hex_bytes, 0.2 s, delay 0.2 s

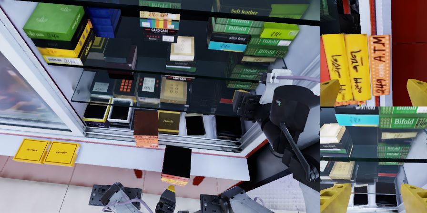R 260 408 305, 8 40 91, 100 -1 -8, 61. L 53 842 127, 37 9 93, -5 100 -8, 80. Camera 871, 1 84 54, 100 -1 0

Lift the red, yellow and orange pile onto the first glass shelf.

8008008008008008005D08217FC88182483280C265
